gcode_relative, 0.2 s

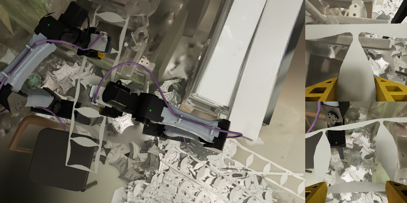R 43 -6 972, 14 68 -72, 99 -8 12, 62. L 226 48 945, 7 -58 -81, -99 3 -12, 36. Camera -109 -204 1969, 17 3 -98, 20 -98 0

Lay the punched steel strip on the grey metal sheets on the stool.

T1 G91 G1 X22.3 Y8.1 Z-2.5 A-0.2 B-0.2 C0.0 S63.3
T2 G91 G1 X0.0 Y0.0 Z0.0 A0.0 B0.0 C0.0 S0.0
